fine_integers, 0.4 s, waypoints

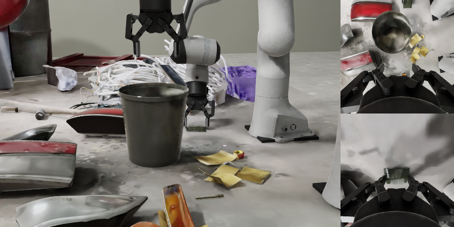R 238 -356 16, 9 40 -91, -97 22 0, 66. L 436 34 327, -3 -8 -100, -96 27 1, 85. Camera 569 1007 447, -16 -95 -27, -99 17 0
23819,-35551,1560,-17346,21792,3734,6644,43590,3418,32673,18548,-24436,707,8496

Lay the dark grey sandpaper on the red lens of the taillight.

26684,-35359,11516,-17346,21792,3734,5200,43610,3408,32683,18558,-24434,683,8493
